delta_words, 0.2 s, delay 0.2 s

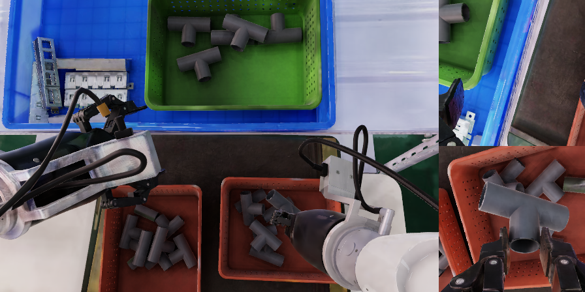R 82 638 45, -18 95 24, 94 24 -25, 22. L -127 497 149, 38 79 48, 24 41 -88, 88. Camera 896, -6 96 27, 100 6 0

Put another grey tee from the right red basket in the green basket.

R left 9 up 52 away 17 tipaway 4 ccw 3 close 22 L left 15 down 34 near 37 tipnear 4 cw 4 tipleft 6 close 1
